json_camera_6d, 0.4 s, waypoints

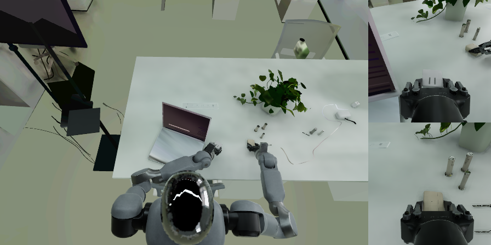R 484 151 1501, 0 -26 97, 100 3 1, 49. L 232 159 1444, 44 -18 88, 81 50 -30, 50. Camera 1377, 1 -52 -86
{"right": {"position": [0.484, 0.151, 1.501], "rotation": [0.031, -0.965, -0.259, 1.000, 0.030, 0.007], "gripper": 0.049}, "left": {"position": [0.232, 0.159, 1.444], "rotation": [0.384, -0.849, -0.362, 0.814, 0.497, -0.302], "gripper": 0.050}}

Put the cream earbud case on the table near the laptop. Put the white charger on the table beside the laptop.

{"right": {"position": [0.485, 0.152, 1.501], "rotation": [0.019, -0.967, -0.255, 1.000, 0.019, 0.002], "gripper": 0.007}, "left": {"position": [0.241, 0.152, 1.490], "rotation": [0.390, -0.850, -0.354, 0.819, 0.496, -0.290], "gripper": 0.008}}
